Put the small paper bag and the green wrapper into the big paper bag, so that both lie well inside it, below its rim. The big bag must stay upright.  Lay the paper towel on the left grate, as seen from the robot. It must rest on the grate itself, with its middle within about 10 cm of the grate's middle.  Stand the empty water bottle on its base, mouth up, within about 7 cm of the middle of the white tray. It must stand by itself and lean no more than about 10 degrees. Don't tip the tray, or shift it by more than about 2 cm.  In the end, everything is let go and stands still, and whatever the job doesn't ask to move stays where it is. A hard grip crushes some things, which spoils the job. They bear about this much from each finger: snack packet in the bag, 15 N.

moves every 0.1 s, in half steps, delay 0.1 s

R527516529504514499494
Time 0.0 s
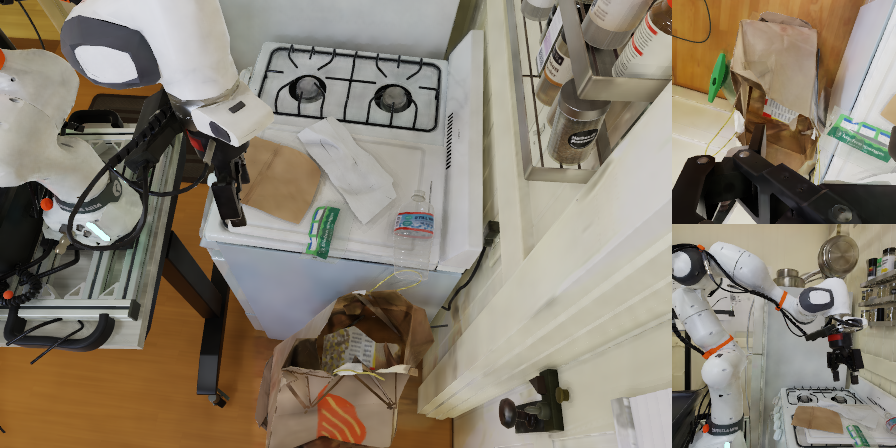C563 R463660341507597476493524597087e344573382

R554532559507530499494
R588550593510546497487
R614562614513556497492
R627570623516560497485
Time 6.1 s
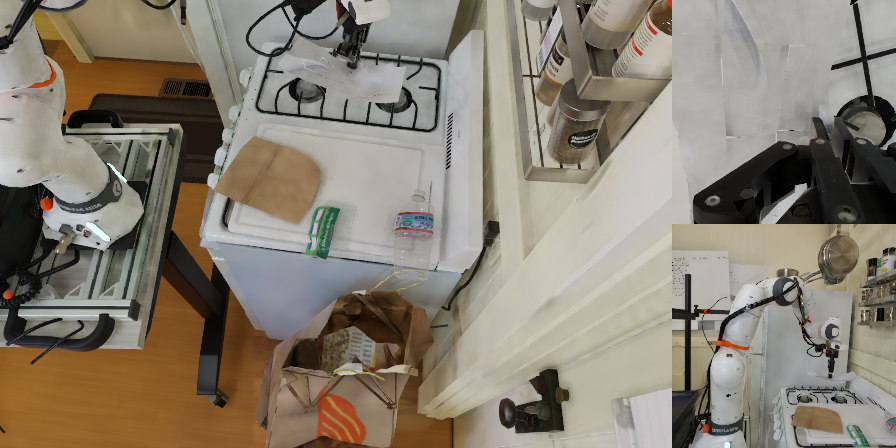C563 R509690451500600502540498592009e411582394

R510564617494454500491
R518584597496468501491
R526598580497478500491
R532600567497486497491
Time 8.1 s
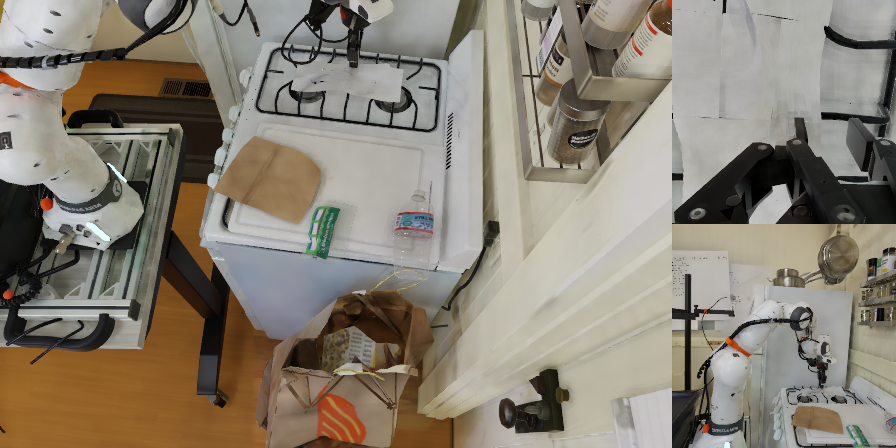C563 R512717480500600499516500599034e429603408

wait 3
R499468498
R499436498
R496386493500498500500
R490346485500496503500
R495344444500478503500
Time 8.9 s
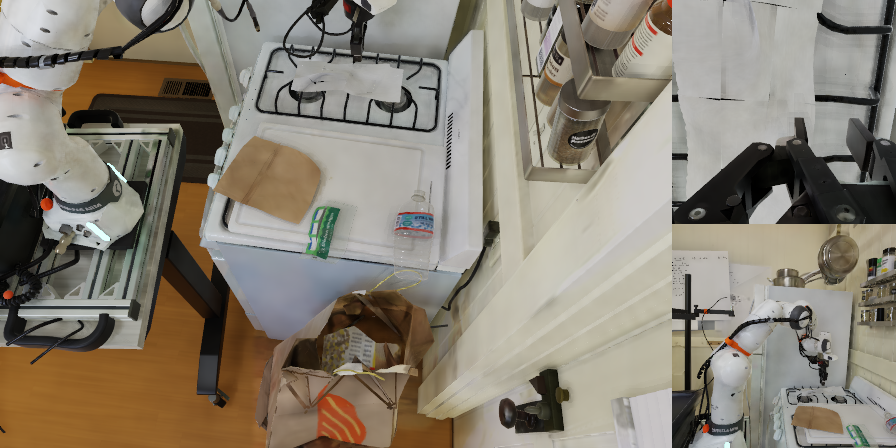C563 R514710481502600499516500599034e427601408

R500358403500462506500
R508410357501446507500
R512456331501436507500
R509490320501432507506
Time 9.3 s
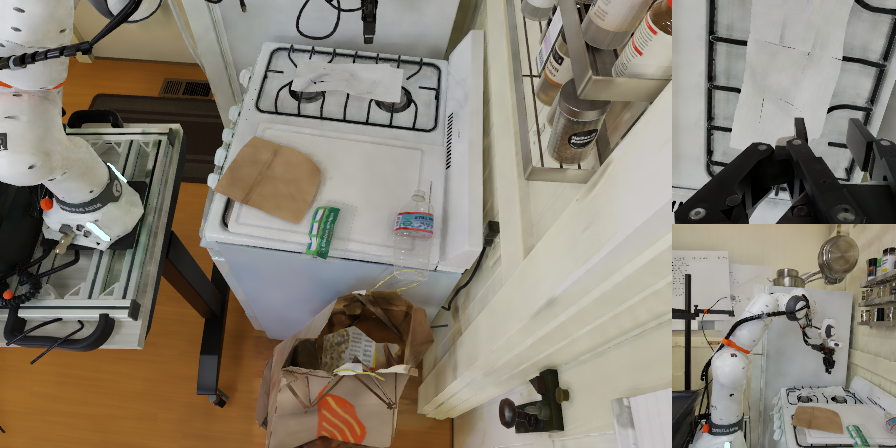C563 R520690468504600498499502600034e422593401

R503502323501428507506
R503500333502428506507
R503496338504426505500
R505492341504426502500
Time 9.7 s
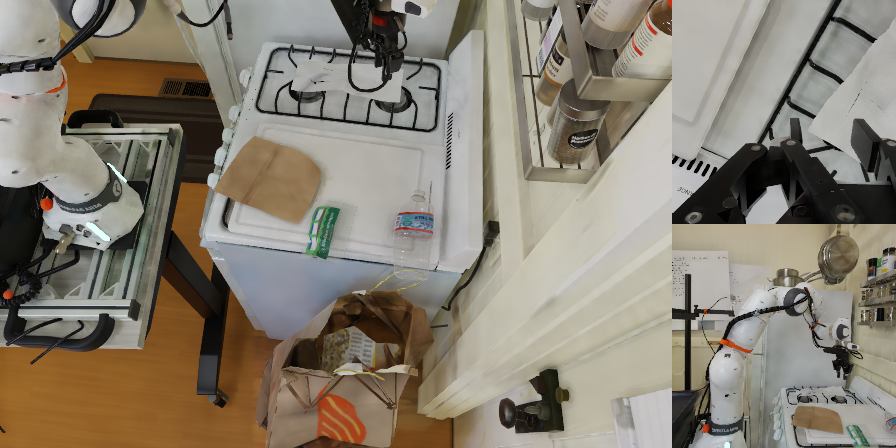C563 R526690439503600496466505594041e421589391

R508490342504426502500
R510490343504426502500
R512492346506426500500
R515492347506426500506
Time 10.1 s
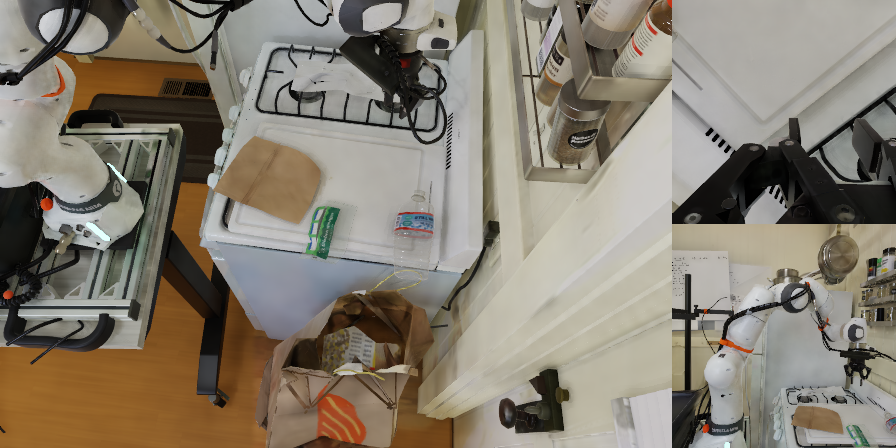C563 R532690412503600495435505576042e420587382

R516494348504426499506
R520494350504426499507
R524494352504426499500
R528494362504430499500
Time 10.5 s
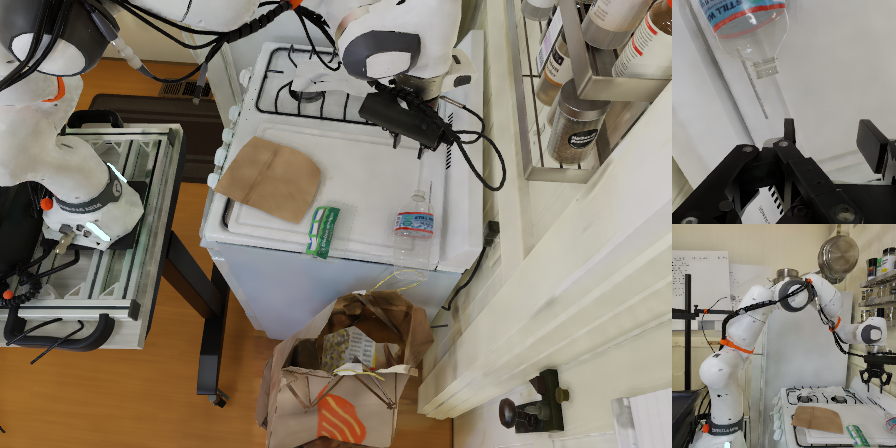C563 R536689386504600496413505548049e420587373

R534496372506434498500
R528498422507454499500
R519500466507470499500
R511500504506484500500
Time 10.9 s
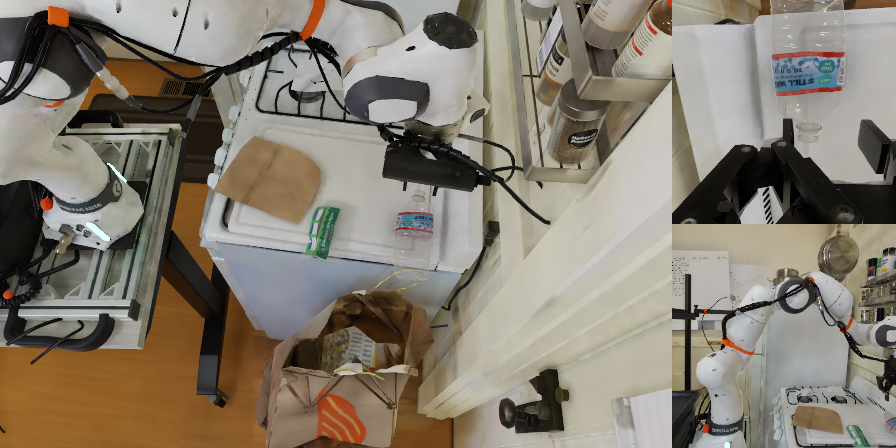C563 R540689365505600497403506523050e421589367

R504498520506488500500
R501496520506492500500
R499496511506492500500
R500496506504496502500
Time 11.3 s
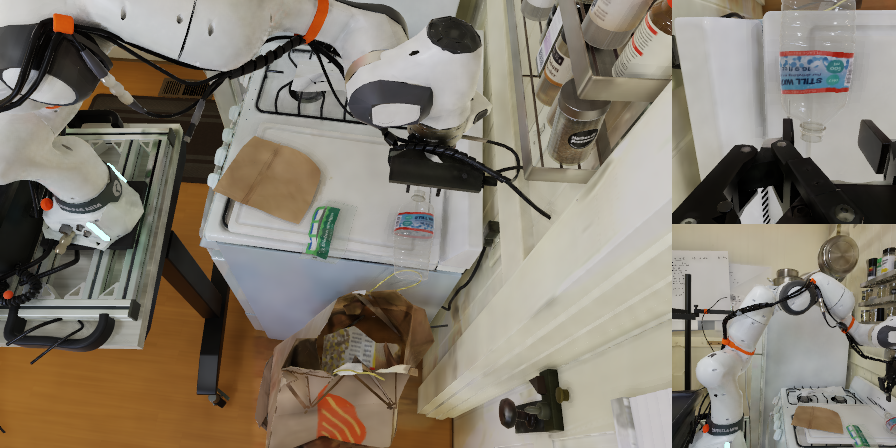C563 R541689366505600498402506519050e422590366

R497498503
hold
hold
hold
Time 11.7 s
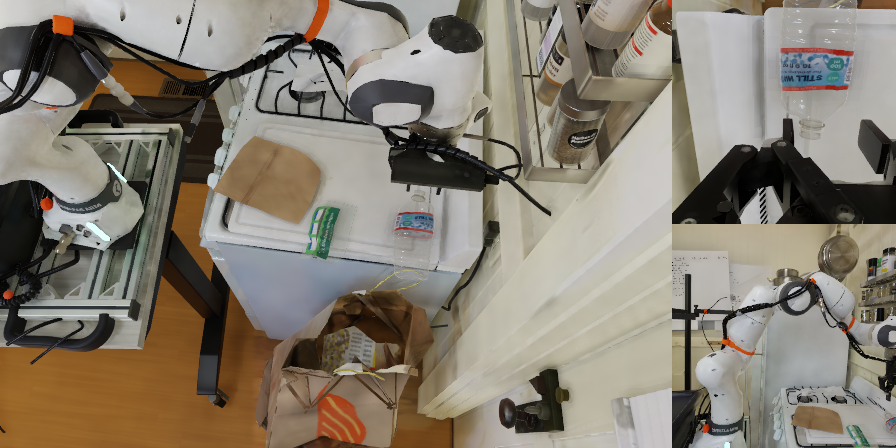C563 R541688366505600499402505517050e422590366

hold
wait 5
R504518515500502497500
R510536531500506497500
R516560550499510496500
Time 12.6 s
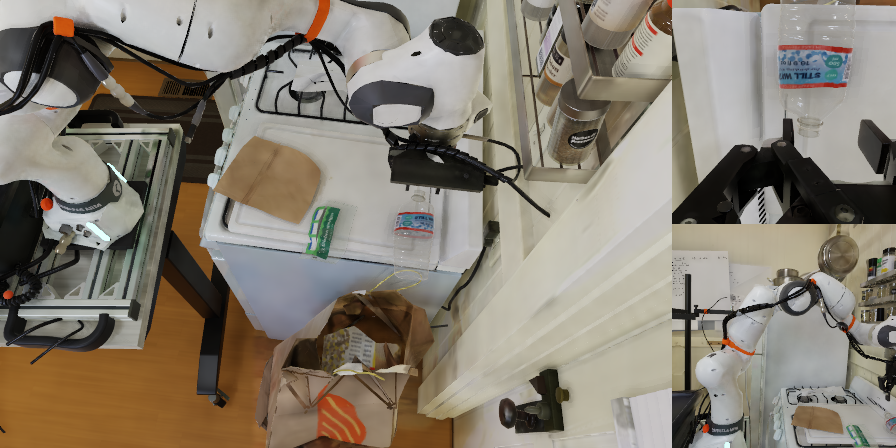C563 R541689367504600500402504517050e422590365

R523578562499512493500
R521592553496512493500
R515600534495510494500
R511586509492508494500
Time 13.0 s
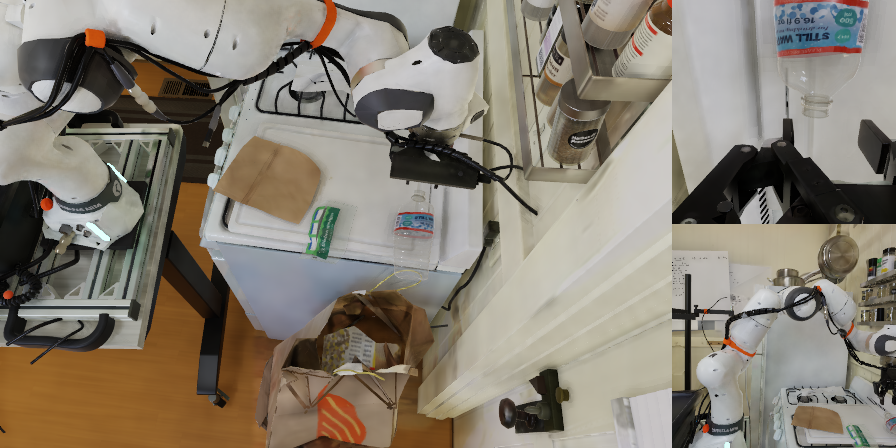C563 R543699377505600503402504521050e426594366

R506570495492506494500
R505548488491504495500
R503536487491504495500
R502522490491502495500
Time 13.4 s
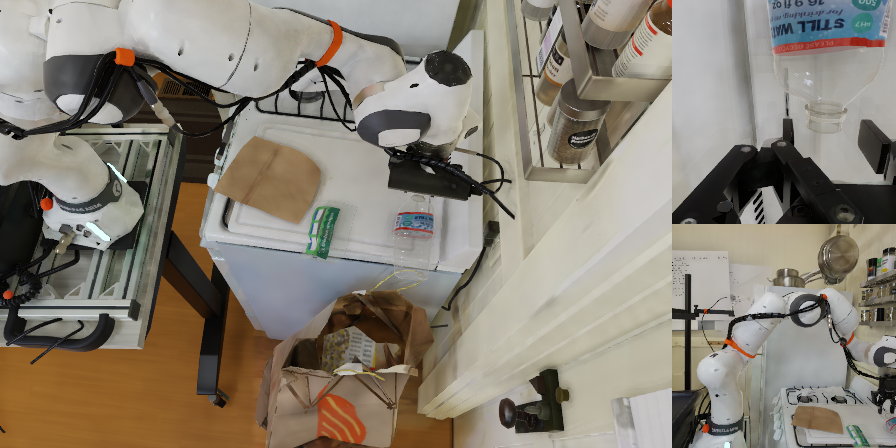C563 R543710378505600503403504523050e430598366

R504514492492502494500
R504508492492502494460
R504506492489502493460
R502506493491502495460
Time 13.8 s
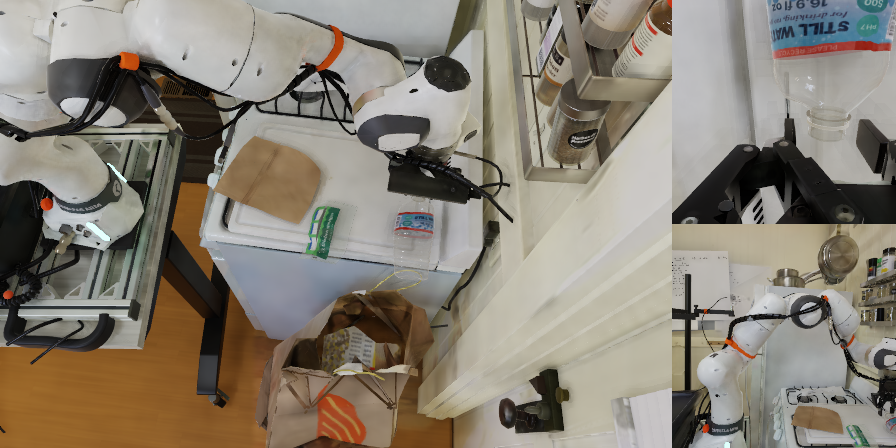C563 R543712378505600503403504523043e431599366

R502506493491502495462
R499506496493502495472
R497504497495502497481
R495502497496502498484
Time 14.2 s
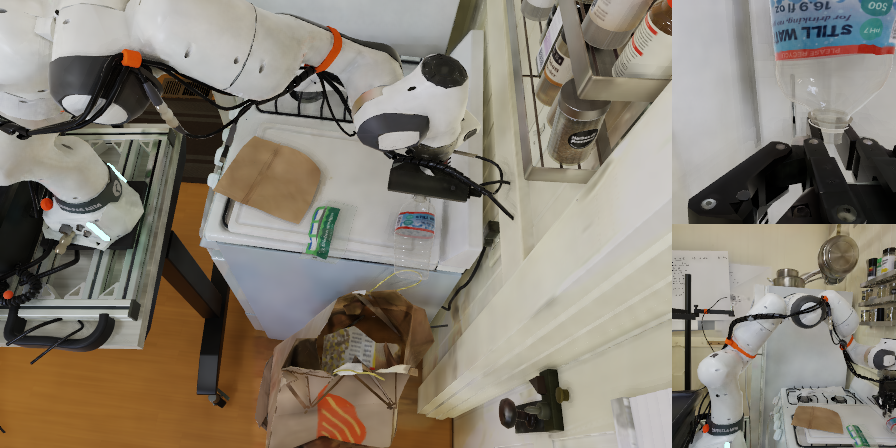C563 R545712377507600500403507523016e431599367

R492502496497500500484
R492500496500500500484
R492500496
R493500495
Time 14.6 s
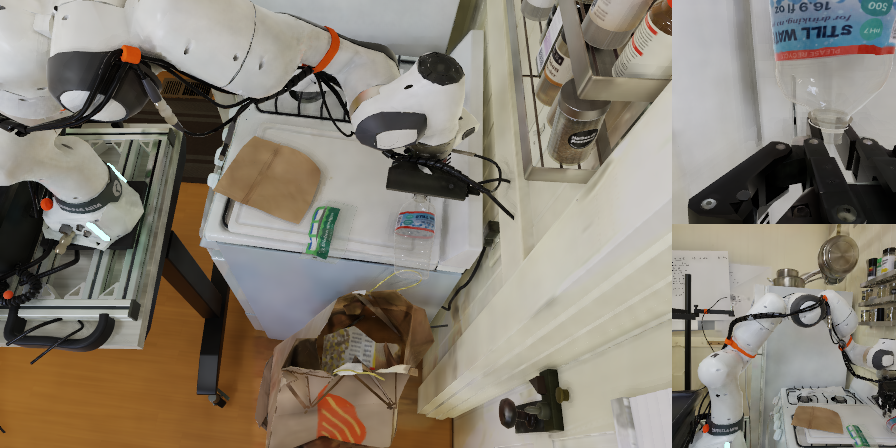C563 R544712377508600499403508524016e431598367

R496500498
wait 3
R498470501
R497438503506500500490
R483400511523498499490
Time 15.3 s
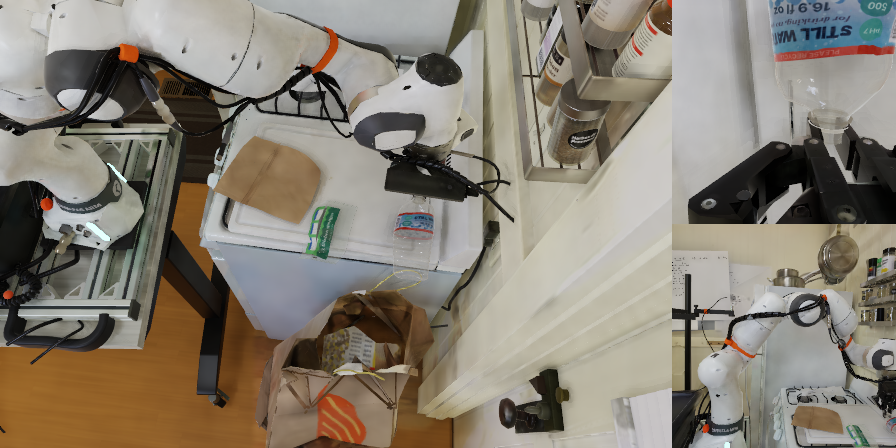C563 R544712376508600498403508524016e429597367

R470368520538494499490
R455350524556490498490
R445346525563488497490
R438350529571488495490
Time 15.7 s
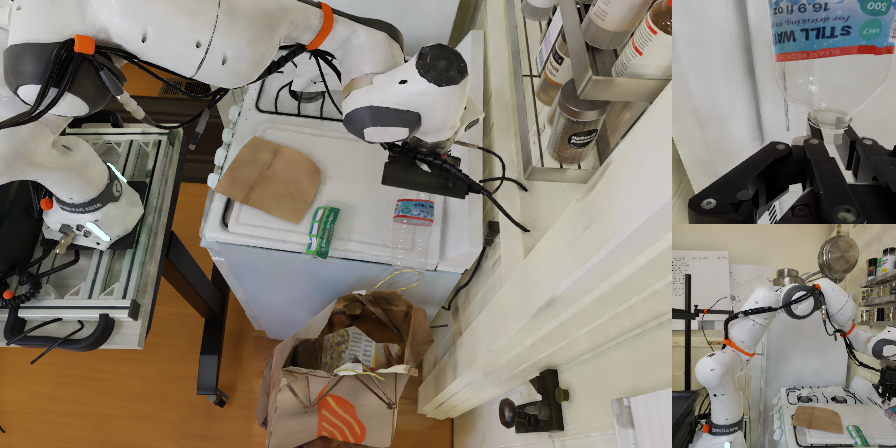C563 R541695379509598518403504526016e422591363

R436356536574486492490
R433360541580486490490
R435362544586484488490
R435364544588484486490
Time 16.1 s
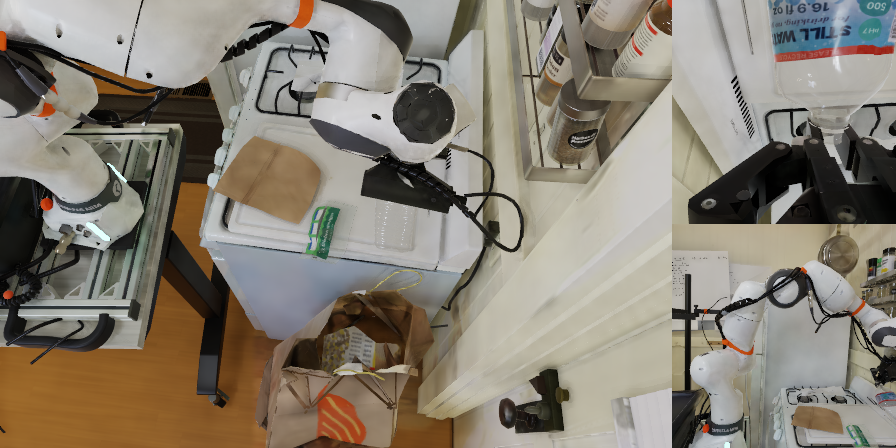C563 R531675382510583554403496523015e411584357

R439366543589486485490
R444382542588486484490
R448394541585488483490
R454414539581488482490
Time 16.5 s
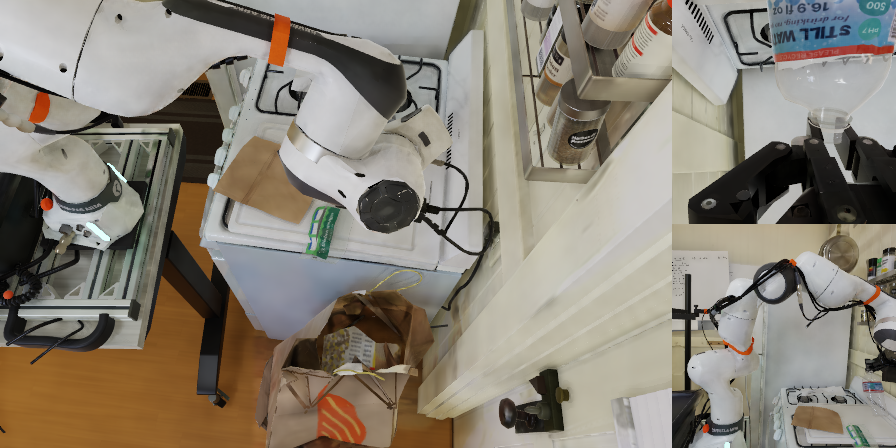C563 R521660387509552585402490516015e404583351

R459428535581490482490
R466454531575492481490
R471472524571494479490
R487502513553496482490
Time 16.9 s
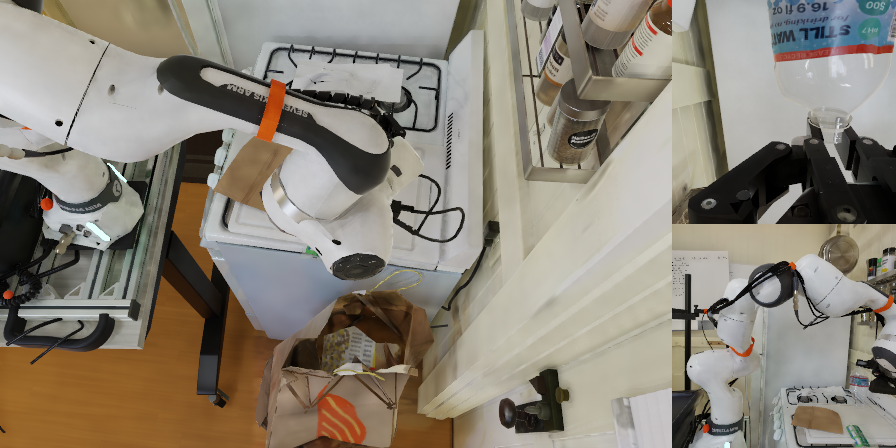C563 R512655392507519598401488509015e403586344

R502522506536496483490
R513524500521498485490
R517520496513498484490
R520522493507500486490
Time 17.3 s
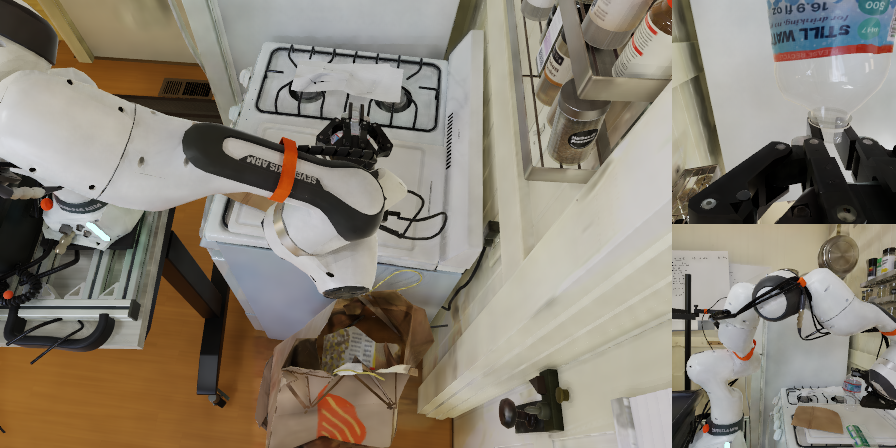C563 R509662394506502600401488506015e406592336

R520526493503498485490
R520516496501498486490
R520502496501498486490
R522492495500498487490
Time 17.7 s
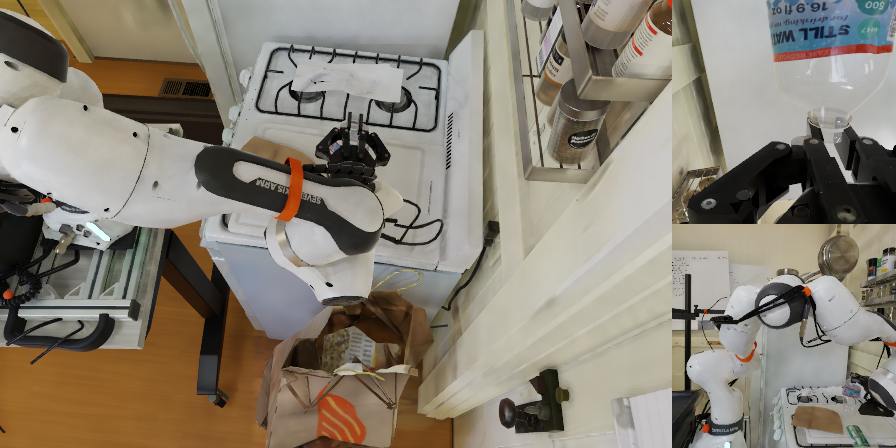C563 R508668394507499600401488507015e408596333

R522486495498498486490
R522484495498498486490
R522484495498498486490
R519486495498498488490
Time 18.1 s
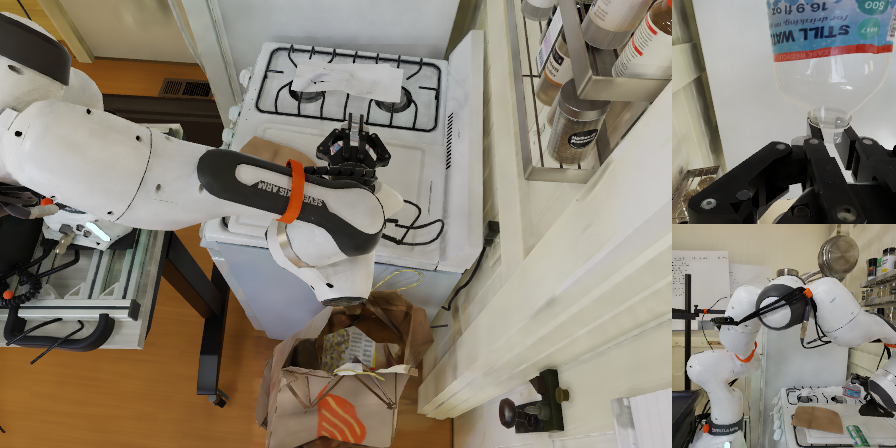C563 R509668394507499600401490507015e408596333

R513490494499498493490
R507494496
hold
R496500498
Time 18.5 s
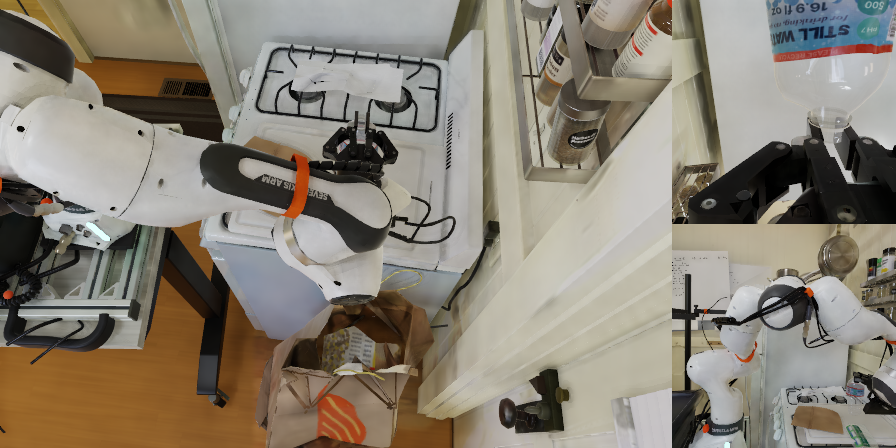C563 R512667393507501600400494507015e409597334

R494500500
R494498500
R497496500
R497496500
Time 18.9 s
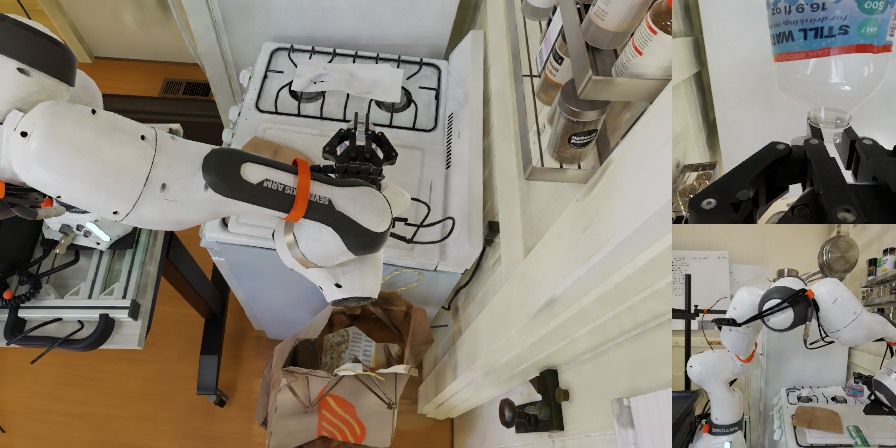C563 R511667393506500600400494506015e410597333

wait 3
R499502498501500502490
R497508497503500503490
R497514497
R497518497
R499516498
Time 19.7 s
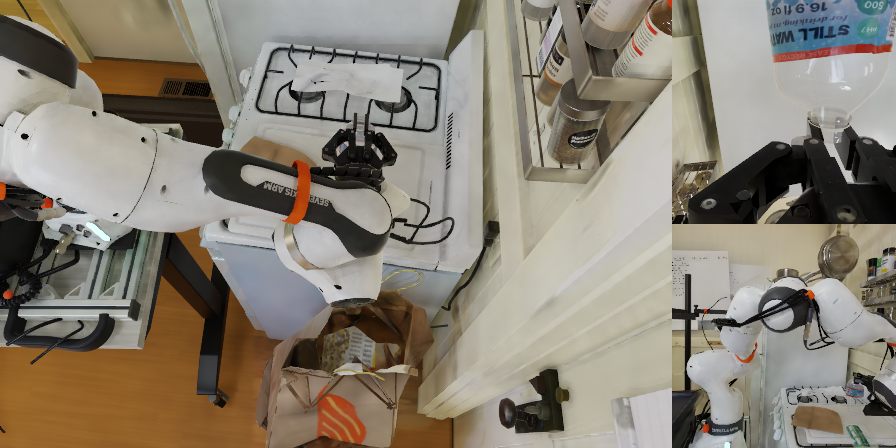C563 R511667393506499600400493506015e410598333

R500512500
R501506502501500502537
R501504502500500500537
R501502502500500500536
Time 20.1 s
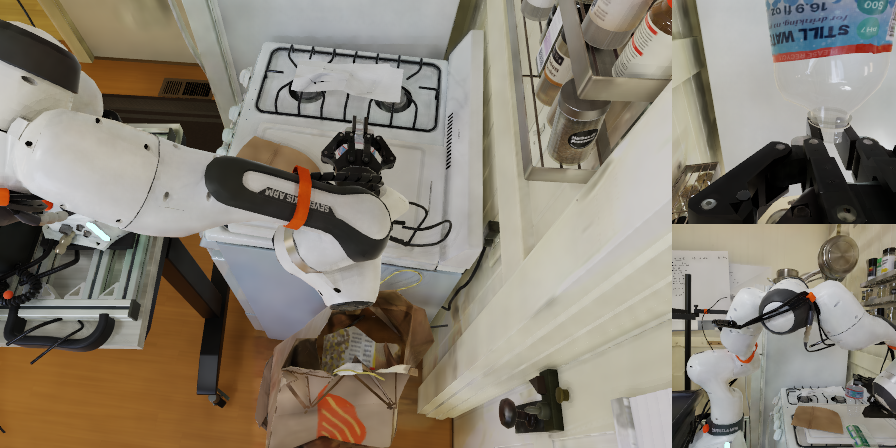C563 R511669393506498600400492506017e410599332

R501502502500500500534
R501498486500500500525
R500494472500500500516
R498488447500500500507
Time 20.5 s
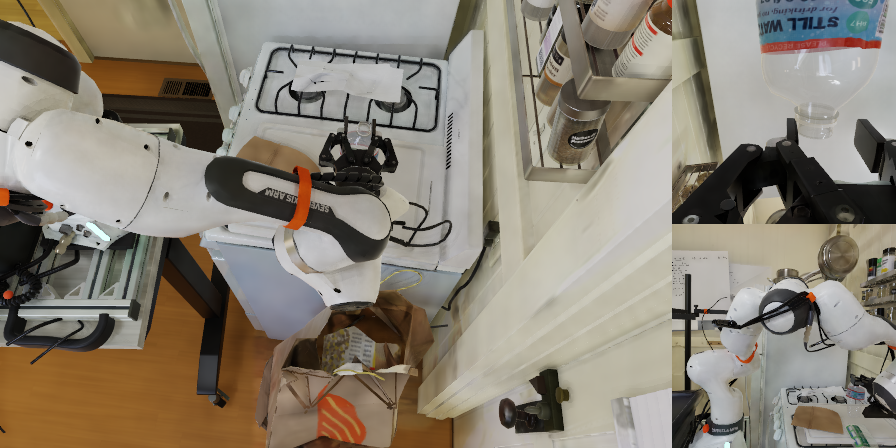C563 R511669392506498600400493506049e410599332

R498482429
R494476403
R495472385
R493472380
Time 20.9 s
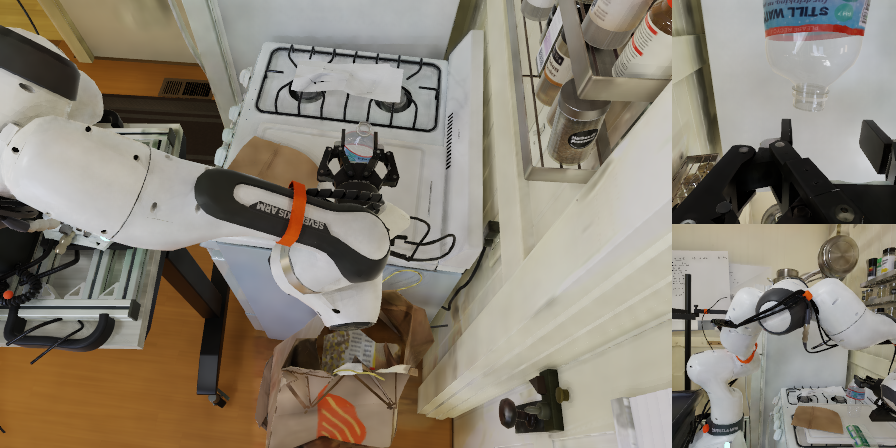C563 R510667382506499600400494506052e409599330

R496472383
R498480423504500505500
R502488459504500505500
R504496489502498506500
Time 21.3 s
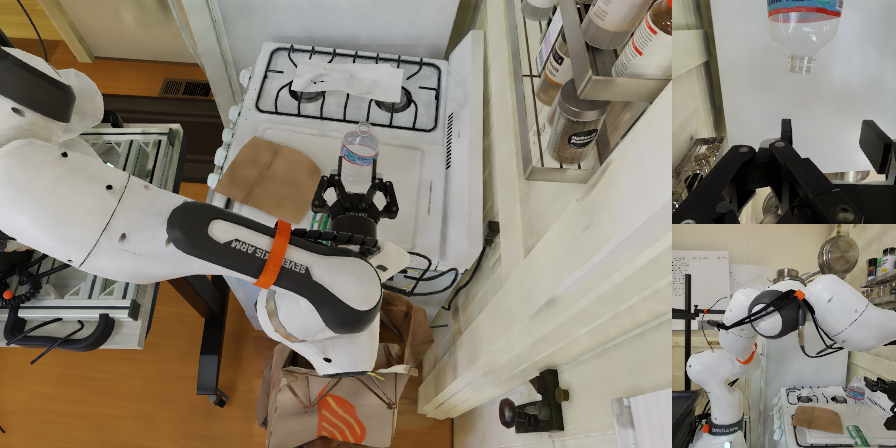C563 R509663366507499600400494507052e407601326

R504498502
R503496503
R503496503
R504496502
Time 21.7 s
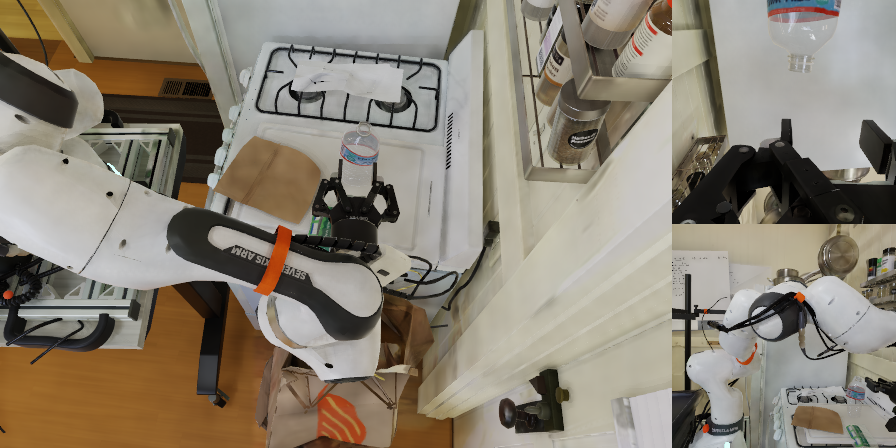C563 R509663365506499600400493506052e407602326

R503496500
hold
hold
hold
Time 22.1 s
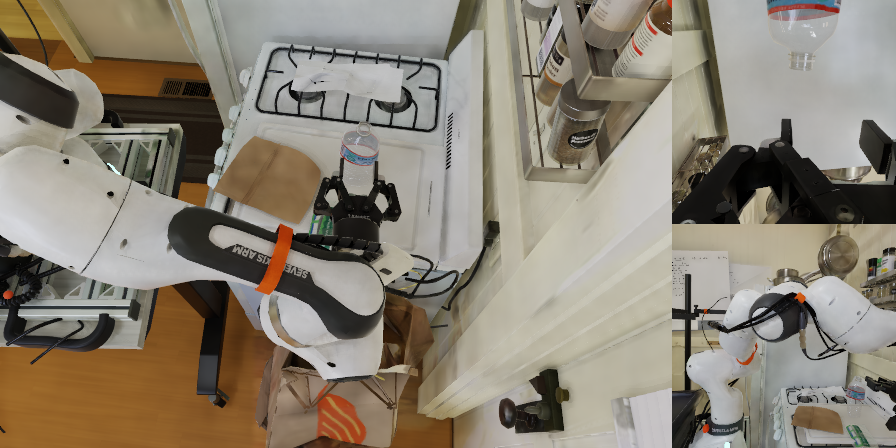C563 R509663365506499600400492506052e407602326

hold
R498510494478504505500
R498518488455508509500
R500528482425516516500
R498530478400520521500
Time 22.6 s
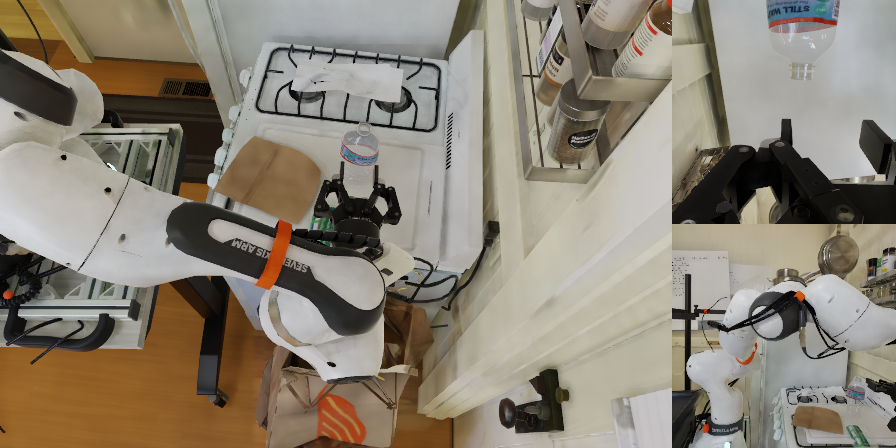C563 R510665364506507600401490507052e407600328

R489532481387522524500
R482534481380522525500
R476538478378524526500
R471542472380526525500
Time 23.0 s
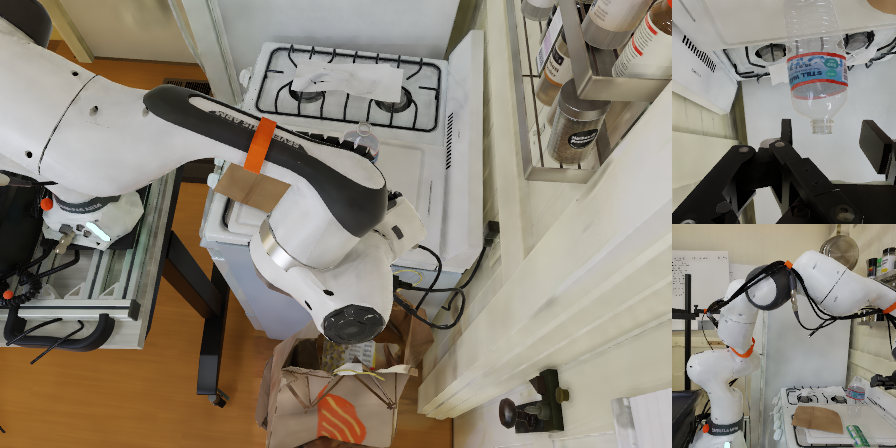C563 R513670361509556582403485521052e402586343

R465546467383524522500
R461548462386522520500
R432562468395512515494
R409574475404502510494
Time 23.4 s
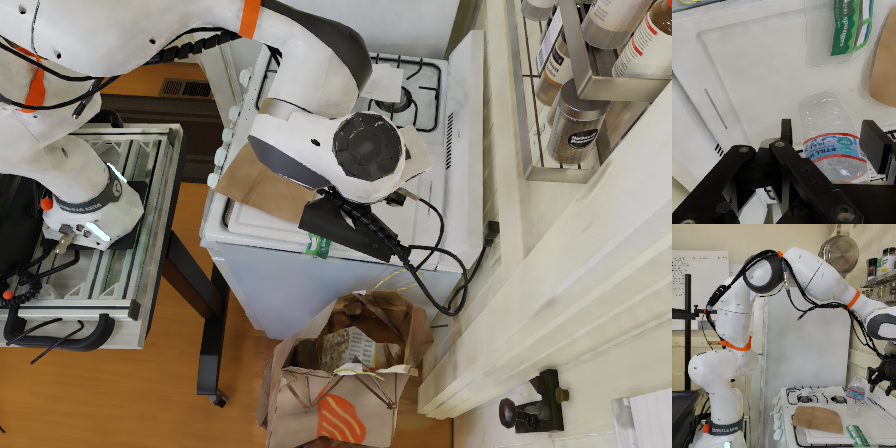C563 R511676358503594535408490537052e397576363

R374584490434486503487
R351586502462474498492
R351574502481472495489
R361560496488472495500
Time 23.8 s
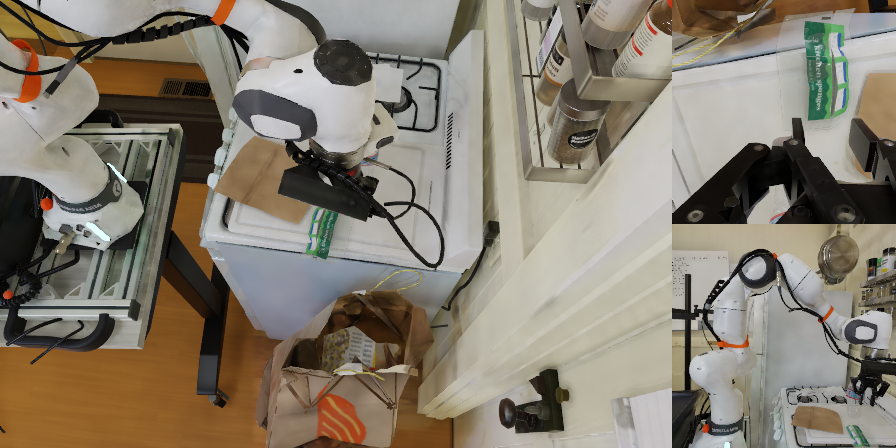C563 R497688360497600505405496531038e391573374

R402534496494482492500
R439512496496490493500
R468500496498496491500
R483496496501498492500
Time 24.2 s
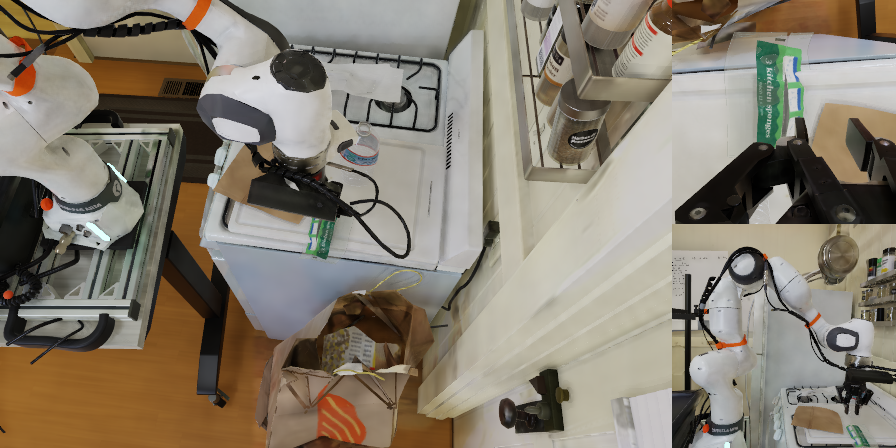C563 R484695360496600500403496523033e384571380

R487498497501498492500
R487500497502498493500
R487500497
R490500501
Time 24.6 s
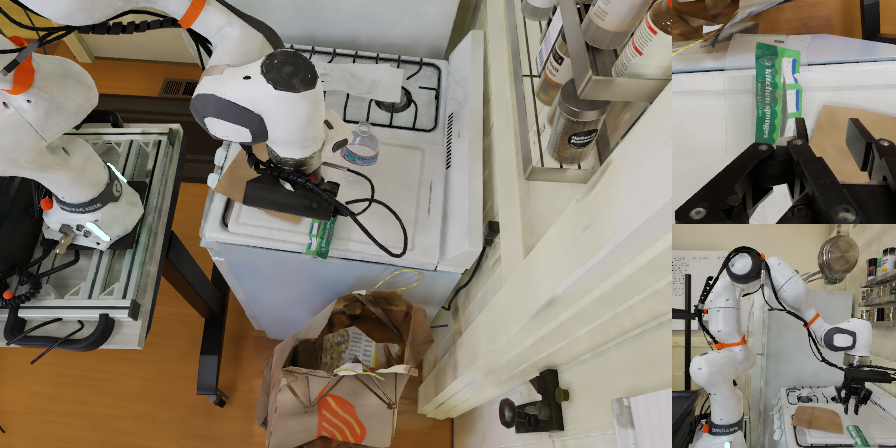C563 R483694359499600501402498522033e382570382

R496498501
hold
hold
hold
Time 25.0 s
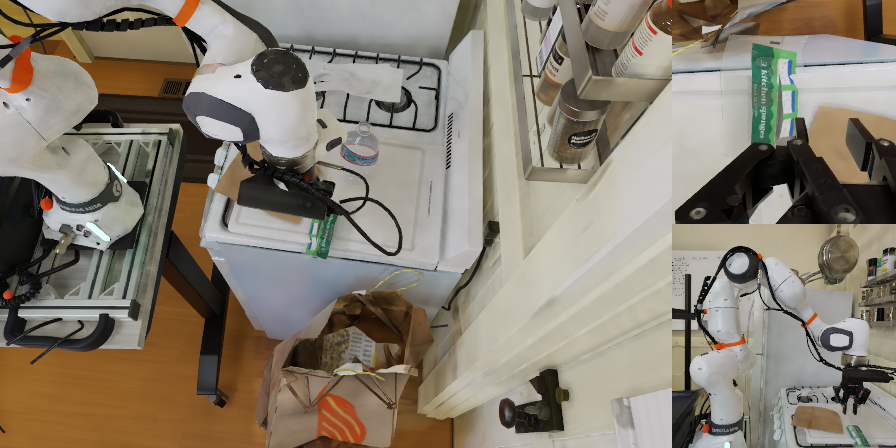C563 R482694359500600500402500521033e381570383

hold
hold
hold
hold
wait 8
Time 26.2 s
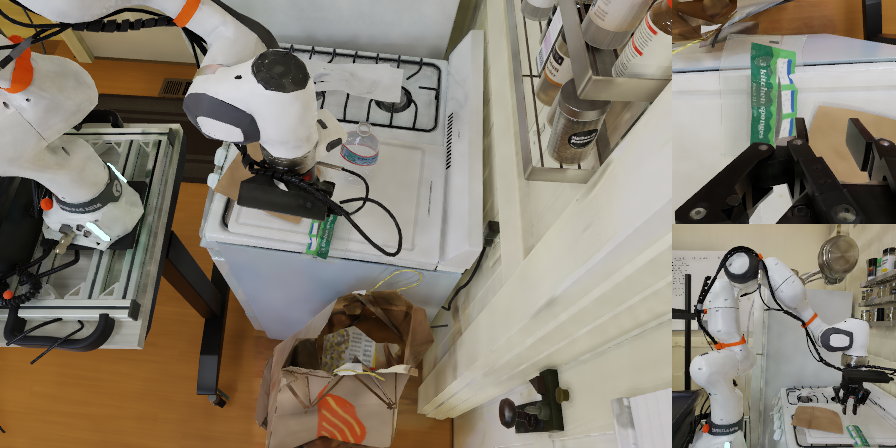C563 R482694359500600501402500521033e381570383

hold
hold
hold
hold
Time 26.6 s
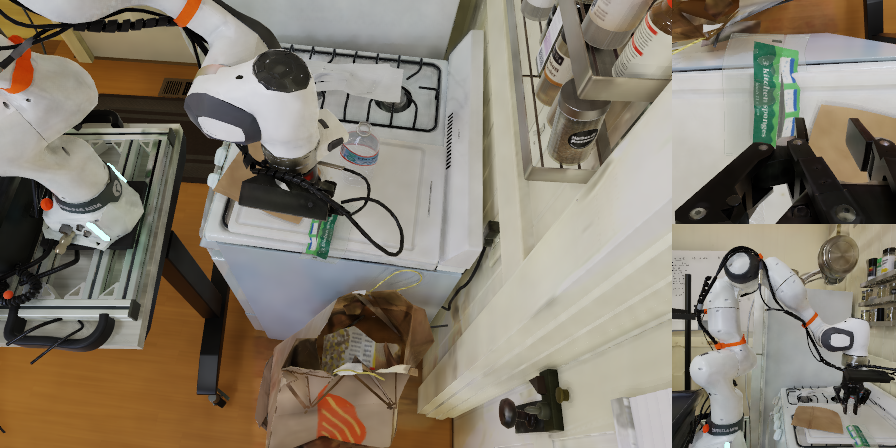C563 R483694359500600501402500521033e382570382

hold
R527506495
R558512491500502500500
R591520487498504501500
R616528483498508501500
R626544486500508500500
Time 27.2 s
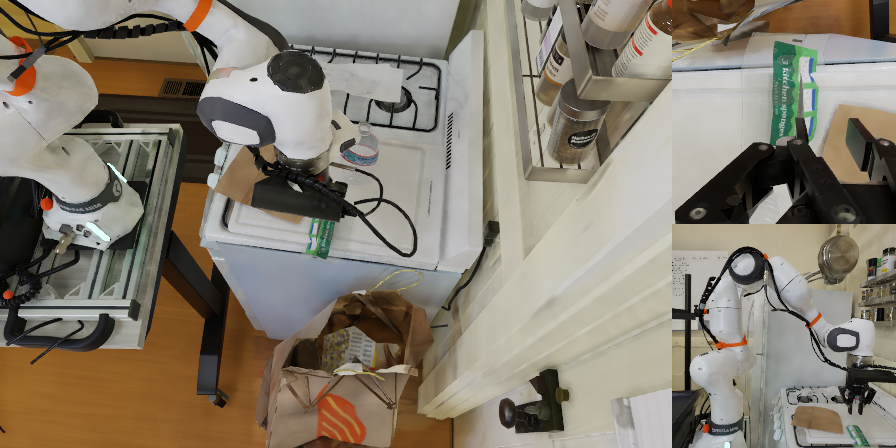C563 R489694358501600500402500521033e387571378

R629556489501508502500
R596584496501506502500
R564608499
R535602502
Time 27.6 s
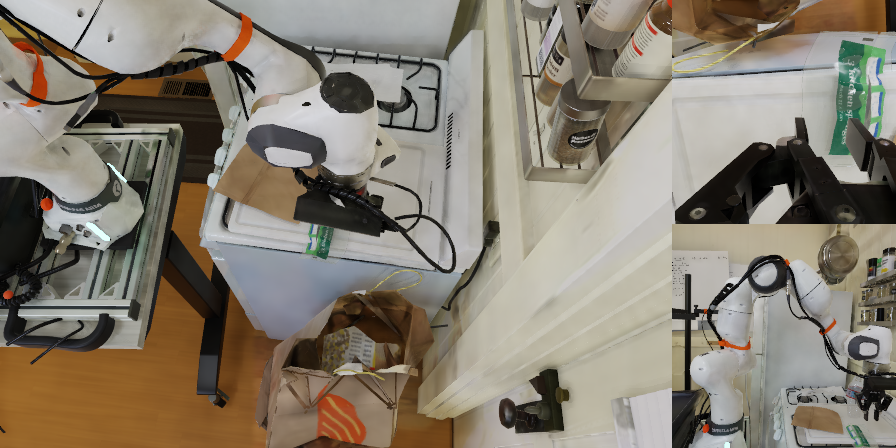C563 R504702356500600501403500523033e401577366

R518584503
R514556504
R513536503496504498500
R510528502493502498500
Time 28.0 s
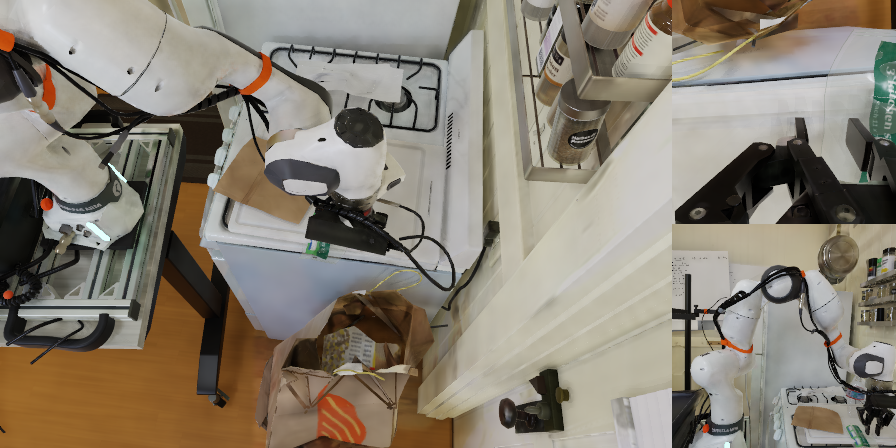C563 R507715356499600503403498524033e409583359

R508526501493502498500
R507522502493502498466
R507522502496502498466
R506522500496502498469
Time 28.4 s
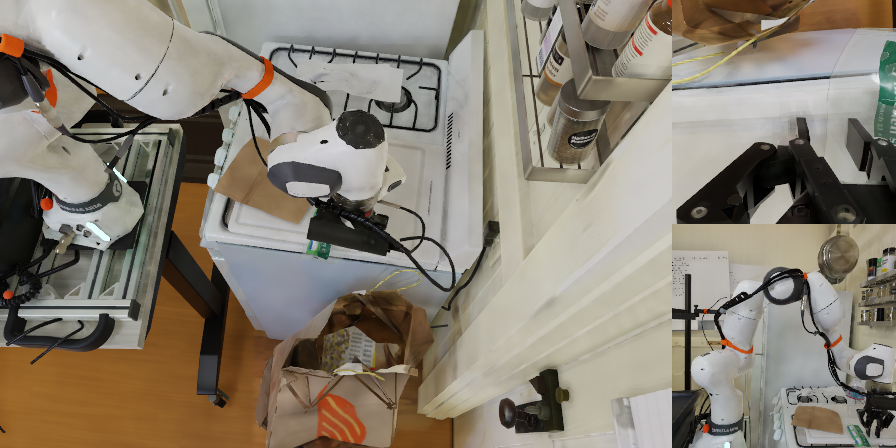C563 R507717356499600502403499524026e410583359

R504524502496502498479
R501526502497502500488
R500524503497502500491
R500524503497502500491
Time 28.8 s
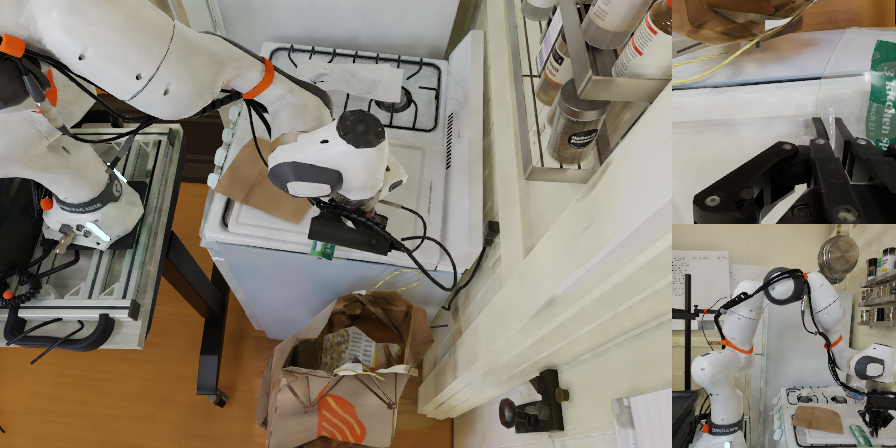C563 R508717356500600502403499524009e411584359

R500524503497502500491
R500524503
R500524503
R500490503
R500458503
R498412504
R494372505
R490342503
